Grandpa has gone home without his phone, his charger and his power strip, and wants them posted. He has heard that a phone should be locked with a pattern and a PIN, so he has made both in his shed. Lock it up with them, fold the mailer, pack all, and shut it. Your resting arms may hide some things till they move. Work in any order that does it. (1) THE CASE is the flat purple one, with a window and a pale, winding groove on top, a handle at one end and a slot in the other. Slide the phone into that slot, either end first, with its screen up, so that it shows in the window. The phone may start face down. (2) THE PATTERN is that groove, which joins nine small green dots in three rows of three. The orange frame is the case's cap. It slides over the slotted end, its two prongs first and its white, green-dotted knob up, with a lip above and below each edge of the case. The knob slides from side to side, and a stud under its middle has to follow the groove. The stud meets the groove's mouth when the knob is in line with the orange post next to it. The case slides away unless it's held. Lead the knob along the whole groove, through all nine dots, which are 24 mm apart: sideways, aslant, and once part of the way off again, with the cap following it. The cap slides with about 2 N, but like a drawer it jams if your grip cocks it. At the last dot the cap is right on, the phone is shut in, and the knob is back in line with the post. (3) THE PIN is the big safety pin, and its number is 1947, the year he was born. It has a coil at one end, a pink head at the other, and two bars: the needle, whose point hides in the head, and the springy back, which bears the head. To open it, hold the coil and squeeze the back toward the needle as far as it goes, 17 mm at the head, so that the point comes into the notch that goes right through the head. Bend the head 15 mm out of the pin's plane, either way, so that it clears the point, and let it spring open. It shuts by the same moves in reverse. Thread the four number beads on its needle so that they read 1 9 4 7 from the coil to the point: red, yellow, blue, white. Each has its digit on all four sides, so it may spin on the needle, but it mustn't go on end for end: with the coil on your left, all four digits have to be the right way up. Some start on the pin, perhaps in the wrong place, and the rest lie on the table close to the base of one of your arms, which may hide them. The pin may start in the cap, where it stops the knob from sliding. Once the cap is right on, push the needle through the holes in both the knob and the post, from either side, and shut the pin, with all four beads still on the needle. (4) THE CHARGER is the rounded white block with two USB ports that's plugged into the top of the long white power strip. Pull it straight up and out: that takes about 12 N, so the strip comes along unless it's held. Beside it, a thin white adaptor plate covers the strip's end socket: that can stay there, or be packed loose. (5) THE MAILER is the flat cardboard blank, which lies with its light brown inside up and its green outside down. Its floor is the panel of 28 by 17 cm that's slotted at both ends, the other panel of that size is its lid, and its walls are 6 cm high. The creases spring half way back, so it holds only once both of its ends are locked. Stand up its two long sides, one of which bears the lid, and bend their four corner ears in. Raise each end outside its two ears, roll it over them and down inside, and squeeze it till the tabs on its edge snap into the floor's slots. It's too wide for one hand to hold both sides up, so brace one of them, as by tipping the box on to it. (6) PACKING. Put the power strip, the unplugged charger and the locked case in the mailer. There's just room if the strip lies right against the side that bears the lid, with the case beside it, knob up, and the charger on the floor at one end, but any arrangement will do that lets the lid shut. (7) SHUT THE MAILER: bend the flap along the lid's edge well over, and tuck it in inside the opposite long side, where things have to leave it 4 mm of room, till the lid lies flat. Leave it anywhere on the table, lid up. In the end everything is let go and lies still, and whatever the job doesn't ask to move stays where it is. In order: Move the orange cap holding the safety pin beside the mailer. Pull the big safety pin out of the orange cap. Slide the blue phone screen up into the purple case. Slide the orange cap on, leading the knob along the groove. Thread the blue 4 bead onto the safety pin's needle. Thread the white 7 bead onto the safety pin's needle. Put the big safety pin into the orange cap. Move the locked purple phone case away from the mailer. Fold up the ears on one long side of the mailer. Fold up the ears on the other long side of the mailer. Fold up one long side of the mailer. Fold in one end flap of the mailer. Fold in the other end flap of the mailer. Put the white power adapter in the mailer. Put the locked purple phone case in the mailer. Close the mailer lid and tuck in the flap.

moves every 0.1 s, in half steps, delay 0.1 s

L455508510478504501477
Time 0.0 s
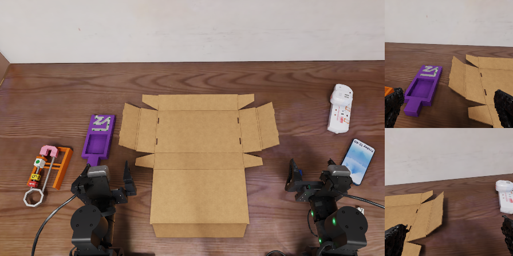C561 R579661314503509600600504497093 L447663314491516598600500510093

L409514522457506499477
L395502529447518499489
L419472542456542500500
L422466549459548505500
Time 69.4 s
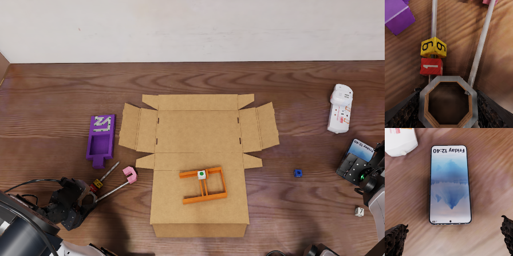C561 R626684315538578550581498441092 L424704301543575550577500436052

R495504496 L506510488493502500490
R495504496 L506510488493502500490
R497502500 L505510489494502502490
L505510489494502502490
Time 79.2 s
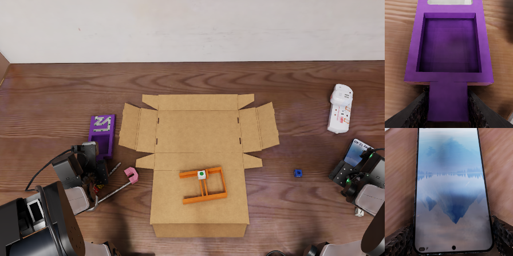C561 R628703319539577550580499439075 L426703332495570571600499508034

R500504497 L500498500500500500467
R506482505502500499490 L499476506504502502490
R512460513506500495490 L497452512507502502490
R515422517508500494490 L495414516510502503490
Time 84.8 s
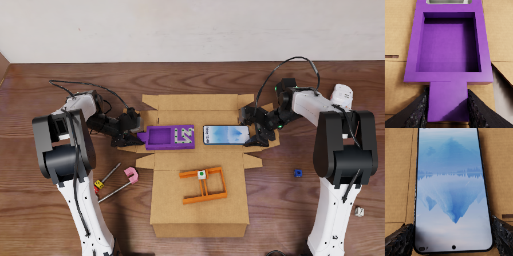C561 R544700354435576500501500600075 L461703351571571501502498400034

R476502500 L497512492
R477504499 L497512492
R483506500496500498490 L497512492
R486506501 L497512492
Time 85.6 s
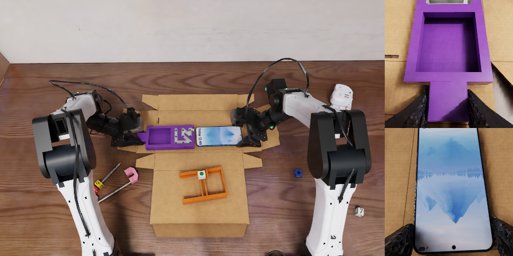C561 R537701353434575499498499600075 L461703351571571501502499400034

R501508504 L497512492
R502508503 L497512492
R502506503 L497512492
R502506503 L497512492
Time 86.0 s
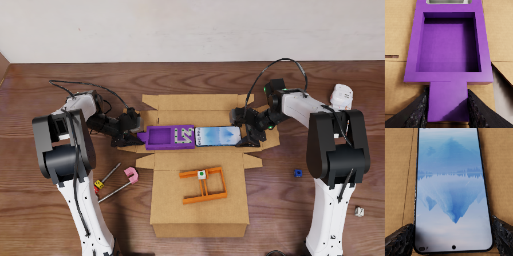C561 R537701353435576499498499600075 L461703351571571501502499400034

R502506503 L497512492
R502506503 L497512492
R502506503 L497512492
R502504503 L497512492
R502502503 L497512492
R501498504 L497512492
R501498504 L497512492
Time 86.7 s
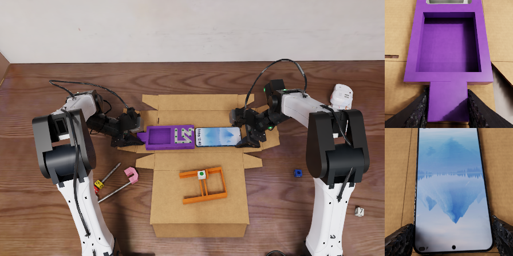C561 R538702353435576499499501600075 L461703351571571501502499400034

R501498504 L497512492
R501498504 L497512492
R501498504 L497512492
R501498504 L497512492
R501496504 L497512492
R501496504 L497512492
R501496504 L497512492
R499496506 L497512492
R501496504 L497512492
R501496504 L497512492
R501496504 L497512492
R501496504 L497512492
R501496504 L497512492
R493496508 L497512492
R487496509500500497490 L497512492
R481496509 L497512492
R478496504 L497512492
R478498501 L497512492
R476498500 L497512492
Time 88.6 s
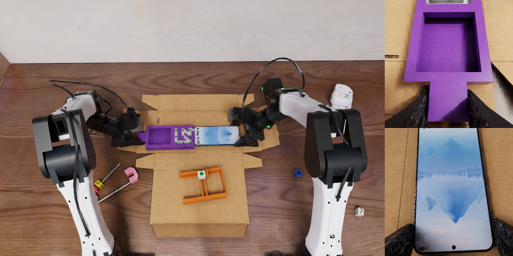C561 R536702354436577499500501600075 L461703351571571501502499400034

R470500500 L497512492
R464500499 L497512492
R468500496 L497512492
R471500494 L499512491
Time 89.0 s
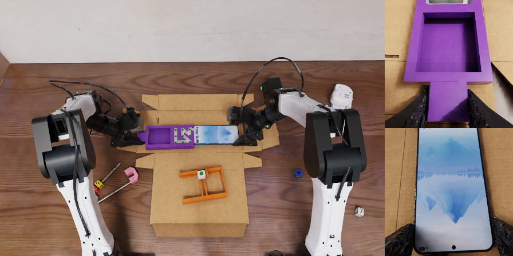C561 R536702355436577500501501600075 L461703351571570501503499400034

R471500494 L500512493
R471500494 L500512493
R472500496 L500512493
R474500494 L499512491
R474500494 L500512493
R474500494 L500512493
R487500492 L500512493
R497502490 L500512493
R499502488 L500512493
R503502488 L500512493
R507502485 L500512493
R505502486 L500512493
R505502486 L500512493
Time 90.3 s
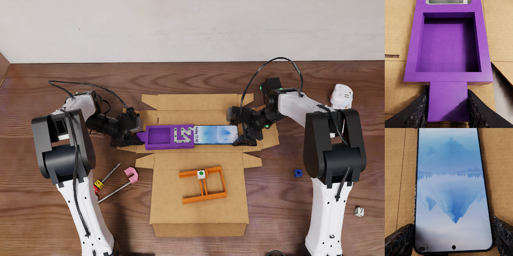C561 R535702355436577500501501600075 L461703351571570501503499400034

R505502486 L500512493
R505502486 L500512493
R505502486 L500512493
R506502488 L500512493
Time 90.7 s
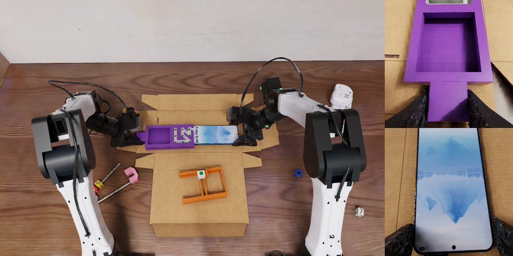C561 R535702355436576500500500600075 L461703351571570501503499400034

R506502491 L500512493
R506500495 L501512492
R506500495 L500512493
R505500496 L500512493
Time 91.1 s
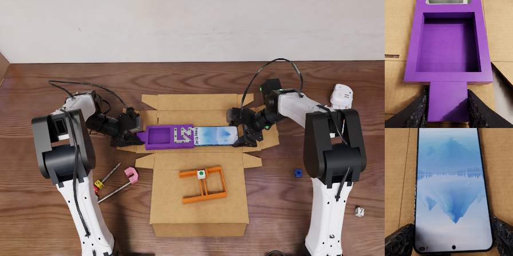C561 R535702354435576499499500600075 L461703351571570501503499400034

R502500496 L500512493
L500512493
R498500497 L500512493
R490500497 L500512493
R489500495 L500512493
R484500495 L500512493
R479500495 L500512493
R480500497 L500512493
R485500496 L500512493
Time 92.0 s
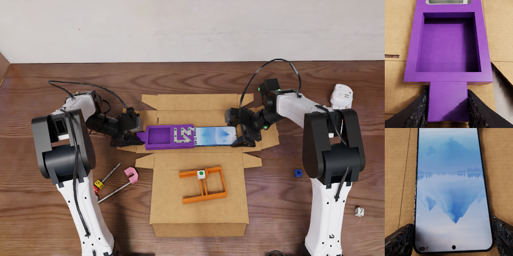C561 R533702354435576499498500600075 L461703351571570501503499400034

R490500497 L500512493
R492500496 L499512491
R493500498 L500512493
R493500498 L500512493
R493500498 L500512493
R493500498 L500512493
R493500498 L500512493
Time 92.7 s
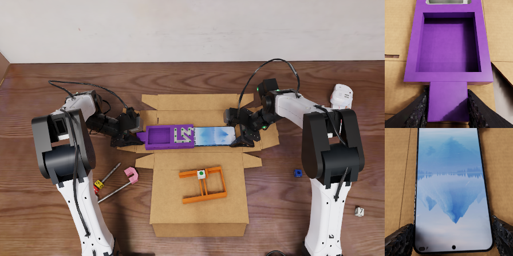C561 R533702354435576499498500600075 L461703351571570501503499400034

R495500496 L500512493
L500512493
L500512493
L500512493
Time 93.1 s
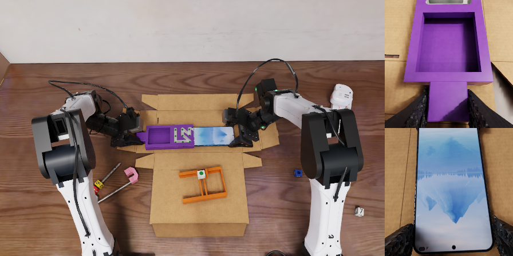C561 R532702354435576499499501600075 L461703351571570501503499400034

L500512493
R492498499 L500512493
R482496499 L500512493
R467496499 L500512493
R457496499 L499512491
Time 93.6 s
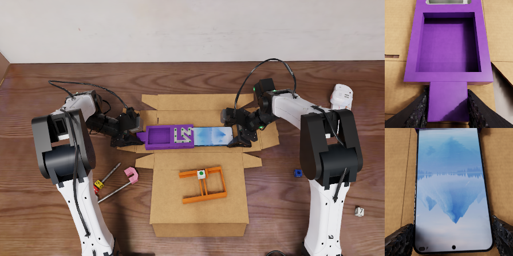C561 R529702354436577499499500600075 L461703351571570501503499400034

R452496498 L499512491
R447496499 L500512493
R447496499 L500512493
R446496500 L500512493
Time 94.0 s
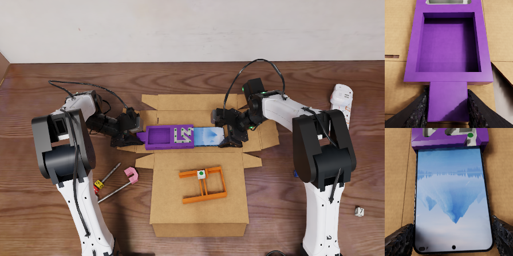C561 R521702353436577499499500600075 L461703351571570501503499400034

R446496500 L500512493
R447498502 L500512493
R458498503 L500512493
R462498503 L500512493
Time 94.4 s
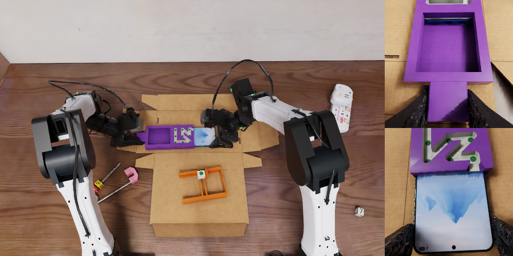C561 R515702353438578500499499600075 L461703351571570501503499400034

R465500503 L500512493
R464500504 L500512493
R471500504 L500512493
R472500506496498505490 L500512493
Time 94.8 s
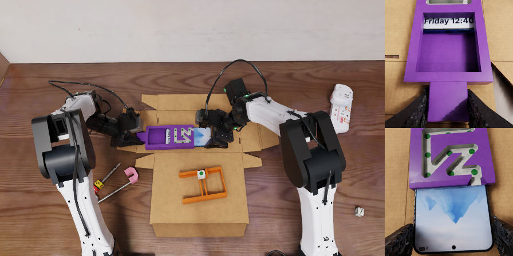C561 R511701353439579501500499600075 L461703351571570501503499400034

R471500504498498507490 L500512493
R468502506498498507490 L500512493
R466502505498498507490 L500512493
R469502505496496508490 L500512493
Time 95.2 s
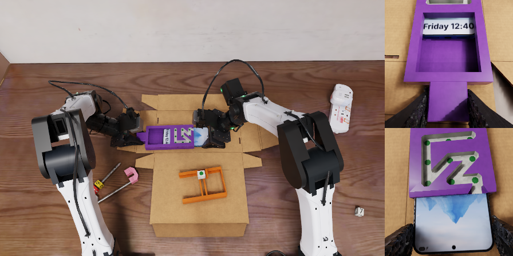C561 R510701353439579501501499600075 L461703351571570501503499400034

R475502506496496508490 L500512493
R479502505496498508490 L500512493
R484502505496498508490 L500512493
R486502505496498508490 L500512493
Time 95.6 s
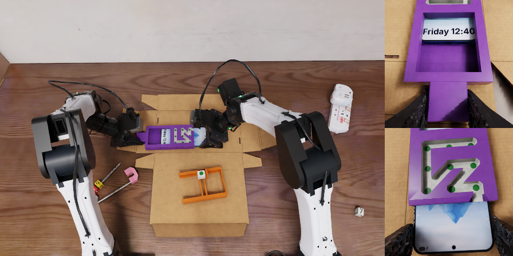C561 R508701353439579501500499600075 L461703351571570501503499400034

R486502505496498508490 L500512493
R486502505496498508490 L500512493
R486502505496498508490 L500512493
R486502505496498508490 L500512493
R488500504498498507490 L500512493
R494498505 L500512493
R495498504 L500512493
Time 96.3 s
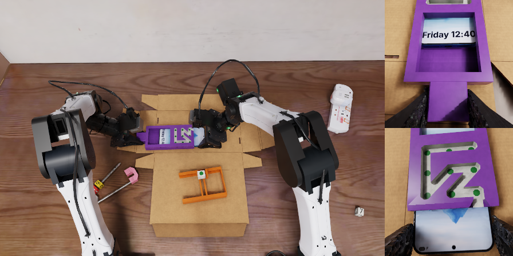C561 R507702353437578500500500600075 L461703351571570501503499400034

R495498504 L500512493
R495498504 L500512493
R495498504 L500512493
R495498504 L500512493
R497498502 L500512493
R497498502 L500512493
L500512493
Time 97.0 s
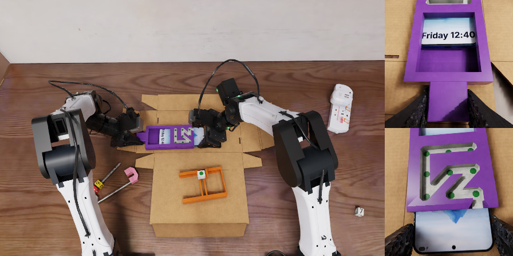C561 R506702353437578499499500600075 L461703351571570501503499400034

L500512493
R500500500500500500514 L500510493
R500500500500500500514 L499508496
R502500499500500500512 L500506497
R506504501 L499506498
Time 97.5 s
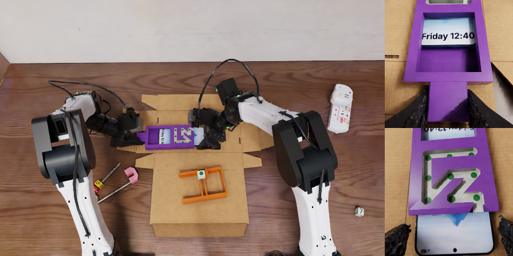C561 R505701353436577498499501600087 L461703351571570501503499400034

R512476503 L499506498
R515448504501502494500 L500506500
R517428490505500494500 L500506500
R517412480511500495500 L500506500
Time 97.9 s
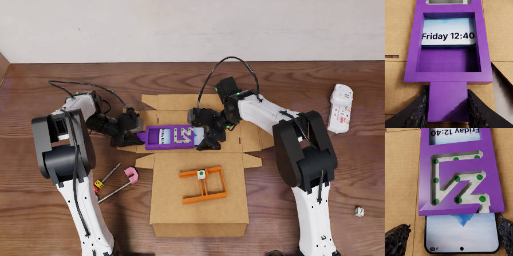C561 R506698350437577494499506600087 L461703351571570501503499400034

R517408475514498492500 L500506500
R517418455513496491500 L500506500
R521440437509496486500 L500506500
R526454424509496481500 L500506500
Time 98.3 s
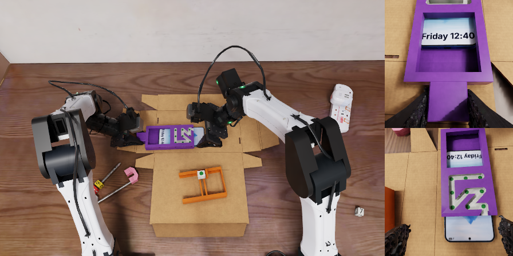C561 R505684344437577495496503600087 L461703351571570501503499400034

R527472448507498482500 L500506500
R524484445509498481500 L500506500
R525500432507498480500 L500506500
R524504421506496478500 L500506500
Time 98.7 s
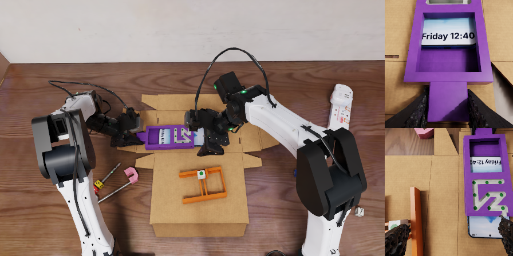C561 R505681334441580492492504600087 L461703351571570501503499400034

R522498445510498483500 L500506500
R522504459509500486500 L500506500
R523514464509502486500 L500506500
R522516462508502484500 L500506500
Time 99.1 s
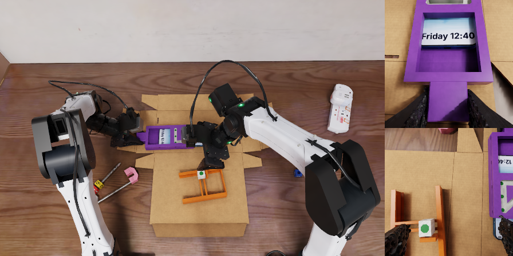C561 R504681324444582491488503599087 L461703351571570501503499400034

R521514467507502485500 L500506500
R522510476508502487500 L500506500
R524508482509504489500 L500506500
R523508484509504489500 L500506500
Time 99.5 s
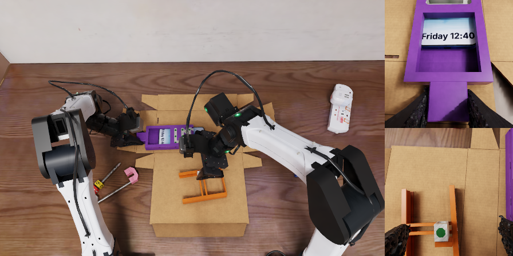C561 R504683319447584490487504599087 L461703351571570501503499400034

R521506485510502490500 L500506500
R522506486510502490500 L500506500
R524508485509502489500 L500506500
R525506490509504489500 L498506501
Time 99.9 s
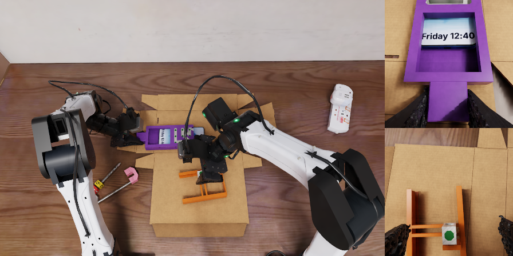C561 R503684316448585490486504599087 L461703351571570501503499400034

R524504495509504491500 L500506500
R526502501510504493500 L498506501
R524502502510504493500 L498506501
R524502502509504491500 L498506501
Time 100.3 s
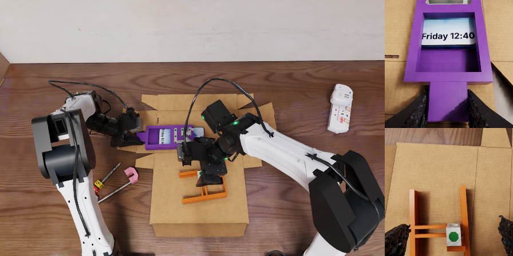C561 R503684315448585490486504599087 L461703351571570501503499400034

R524502502509504491500 L498506501
R524502502509504491500 L498506501
R524500502509504491500 L498506501
R524500502509504491500 L498506501
R524500502510502493500 L498506501
R524500502510502493500 L498506501
R524500502510502493500 L498506501
R524500502510502493500 L498506501
R524500502510502493500 L498506501
R520500503508502494500 L498506501
R515502504504502495500 L498506501
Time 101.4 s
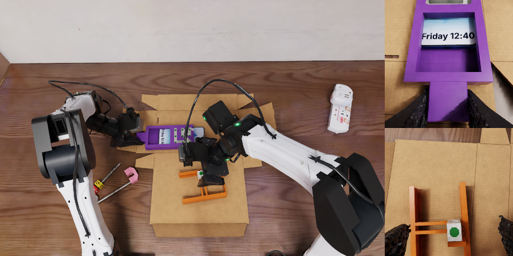C561 R505684315450586493487501599087 L461703351571570501503499400034

R510504503 L498506501
R508504501 L498506501
R507504502 L498506501
R507504502 L498506501
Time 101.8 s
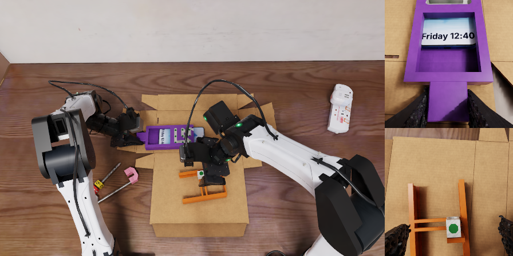C561 R505684316451587494488500599087 L461703351571570501503499400034

R507504502 L498506501
R506504501 L498506501
R506504501 L498506501
R506504501 L498506501
R506504501 L498506501
R504504499 L498506501
R504522499502498499460 L498506501
R504536499502494499460 L498506501
R506536498499494498471 L498506501
R504536499498496497489 L498506501
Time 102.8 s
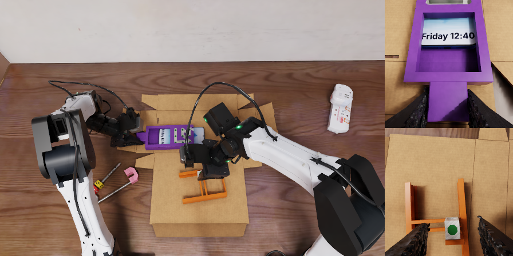C561 R505686316450587495487499599043 L461703351571570501503499400034

R503542498498496497495 L498506501
R505540496495498496500 L498506501
R505542494494498495500 L498506501
R502538496495498496500 L498506501
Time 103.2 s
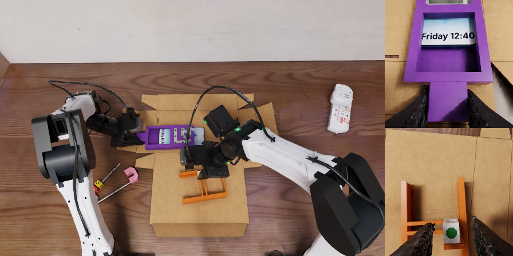C561 R505688316450586495486498599038 L461703351571570501503499400034

R502540496495498496500 L498506501
R504540495494498495500 L498506501
R504540495495498496500 L498506501
R504540495495498496500 L498506501
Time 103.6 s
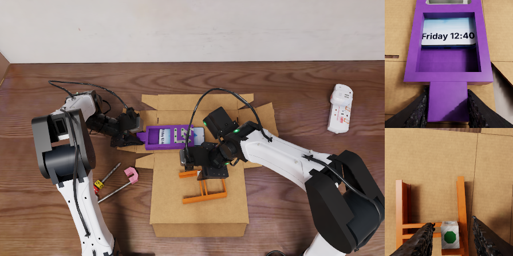C561 R505691317450586495486498599038 L461703351571570501503499400034

R504536492495498496500 L498506501
R504530492494498495500 L498506501
R502526493495498496500 L498506501
R504524495495498496500 L498506501
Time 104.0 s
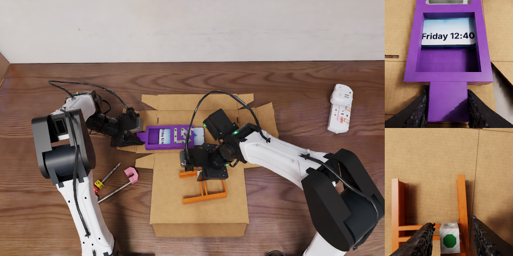C561 R505692316450586495486498599038 L461703351571570501503499400034

R502522493495498496500 L498506501
R502522493495498496500 L498506501
R502524493495498496500 L498506501
R502524493495498496500 L498506501
R502524493495498496500 L498506501
R504524495495498496500 L498506501
R502522493495498496500 L498506501
R502518493 L498506501
R502514496 L498506501
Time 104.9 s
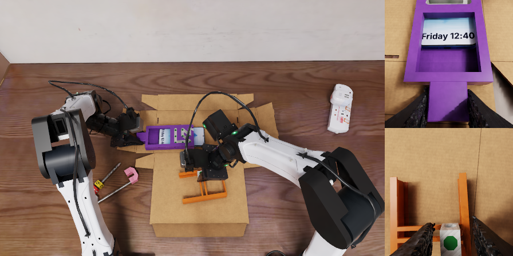C561 R505694316451587494486499599038 L461703351571570501503499400034

R502514496 L498506501
R502512496 L498506501
R502514496 L498506501
R502514496 L498506501
R502514496 L498506501
R502512496 L498506501
R502514496 L498506501
R502510496 L498506501
R502510496 L498506501
